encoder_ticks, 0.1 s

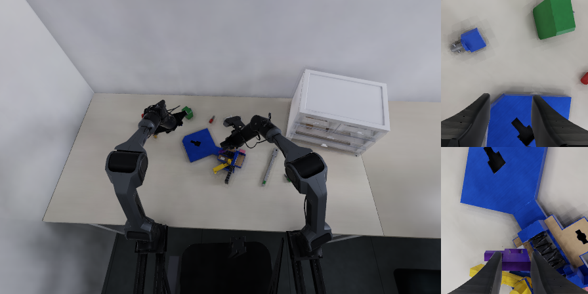R joints 20 120 -88 38 53 -26, 369 9 105, 1 54 -84, 53 -72 -45, 23. L joints -7 114 -81 -10 40 -28, 466 245 111, 38 -13 -92, 46 -83 31, 34. Camera -93 13 992, 46 2 -89, 3 -100 -1
2271,3413,1042,2484,2647,1748,23,1967,3342,1128,1933,2498,1731,34

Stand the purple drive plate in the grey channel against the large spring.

2271,3400,1038,2428,2654,1712,12,2005,3407,1041,1991,2588,1687,35
